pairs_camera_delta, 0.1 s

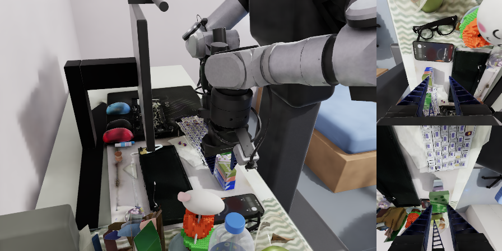R 102 50 807, 7 96 27, 95 -15 27, 37. L 89 113 705, -1 86 52, -95 15 -27, 53. Camera 574, 1 -86 -51

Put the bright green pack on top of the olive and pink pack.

R: position x=+1 y=+6 z=-7 rotation rx=-0.1 ry=+0.1 rz=+0.2 grip=-37 | L: position x=-1 y=+2 z=-3 rotation rx=+0.0 ry=-0.3 rz=+0.0 grip=+1
